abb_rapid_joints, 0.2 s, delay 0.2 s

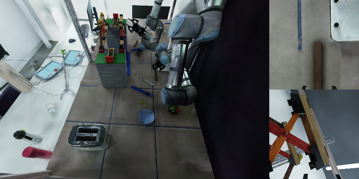R joints 19 -42 74 63 35 -116, 501 -102 453, 76 18 62, -53 -39 76, 48. L joints -6 -99 -128 -88 -93 4, 164 218 94, 0 0 -100, -100 1 0, 44. Camera 384 1118 1019, 2 -57 -82, -100 -5 1
T_ROB_R: MoveAbsJ [18.5,-41.7,73.9,62.6,34.9,-116.4], vmax, fine, tool0;
T_ROB_R: g_MoveTo 47.9;
T_ROB_L: MoveAbsJ [-6.0,-99.3,-128.3,-88.2,-93.4,4.2], vmax, fine, tool0;
T_ROB_L: g_MoveTo 44.1;

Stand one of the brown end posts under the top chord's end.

T_ROB_R: g_MoveTo 48.0;
T_ROB_L: MoveAbsJ [-5.5,-100.4,-123.0,-92.2,-93.0,3.9], vmax, fine, tool0;
T_ROB_L: g_MoveTo 44.2;
